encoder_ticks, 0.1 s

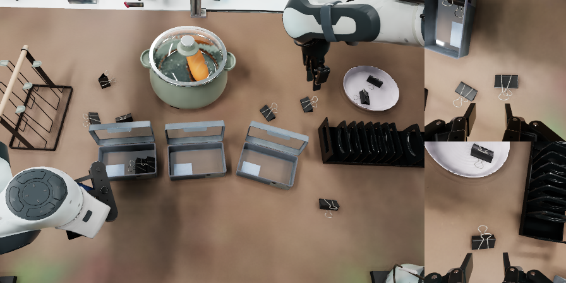R joints 36 36 -18 -93 2 110 97, 573 -343 111, -25 -23 -94, -94 -16 29, 43. L joints -29 -22 -37 -169 7 144 1, 193 296 118, 20 23 -95, -91 -32 -27, 42. Camera -8 2 863, 45 -4 -89, -2 -100 4
2457,2458,1846,995,2076,3295,3149,43,1713,1792,1630,130,2125,3682,2062,42

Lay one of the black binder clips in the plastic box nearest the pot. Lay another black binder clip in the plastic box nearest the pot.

2457,2458,1846,995,2076,3295,3149,42,1711,1789,1619,132,2122,3663,2040,42
